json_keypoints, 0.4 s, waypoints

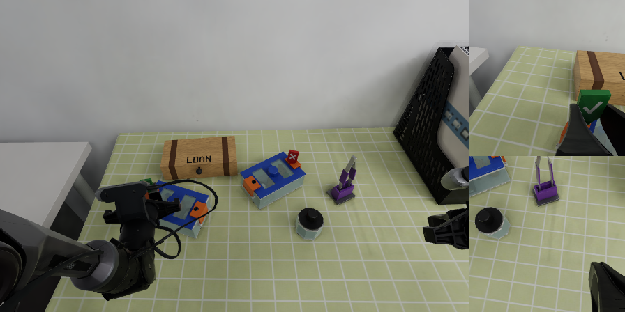R 222 -278 165, 56 6 -82, 11 -99 0, 0. L 350 249 91, 93 16 -34, 18 -98 1, 23. Camera 13 42 567, 67 2 -74, 0 -100 -3
{"right": {"points": [154.8, -285.5, 263.4, 221.4, -267.9, 164.6, 223.5, -287.8, 164.5]}, "left": {"points": [239.2, 229.4, 131.3, 354.2, 227.7, 91.1, 346.7, 269.8, 90.5]}}

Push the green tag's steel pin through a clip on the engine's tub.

{"right": {"points": [154.8, -285.5, 263.5, 221.2, -268.0, 164.6, 223.4, -287.9, 164.5]}, "left": {"points": [239.2, 228.4, 129.2, 352.8, 233.0, 87.8, 346.9, 264.5, 87.5]}}
